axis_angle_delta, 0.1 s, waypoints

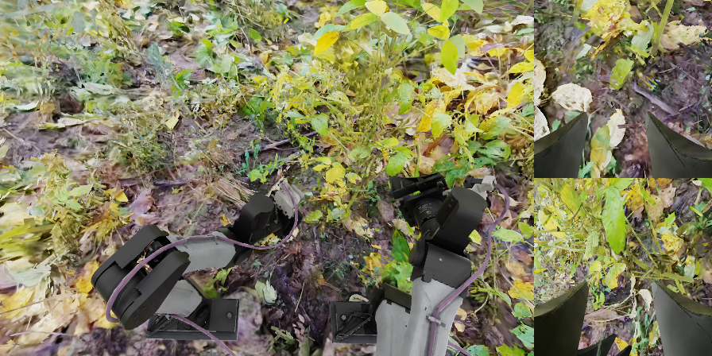R 247 -259 350, 93 -9 -36, -35 -55 -76, 57. L 255 -17 184, 61 -68 -41, -75 -67 -2, 51. Camera -133 31 981, 54 3 -84, 2 -100 -2

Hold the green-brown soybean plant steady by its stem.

right position: 0.2 0.2 -0.1; rotation: 0.72 -0.64 -0.27 9.3; gripper: 5.6
left position: -0.5 -3.1 -2.9; rotation: -0.46 -0.18 -0.87 5.7; gripper: 5.0
